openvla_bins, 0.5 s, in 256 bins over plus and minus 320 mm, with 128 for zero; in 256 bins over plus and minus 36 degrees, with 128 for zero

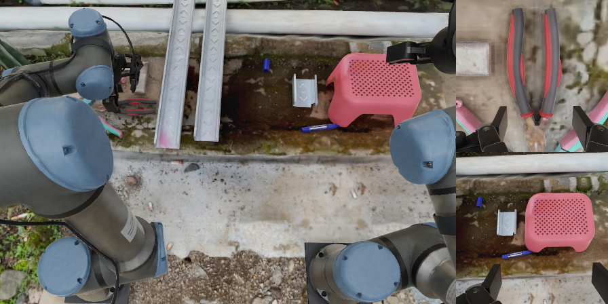R 353 -173 662, 2 -12 99, 100 4 -2, 88. L -326 -152 1047, -5 42 90, 3 91 -42, 66. Camera 973, -1 -36 -93

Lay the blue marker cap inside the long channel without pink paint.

128 128 128 128 128 128 255 126 126 122 128 128 128 193
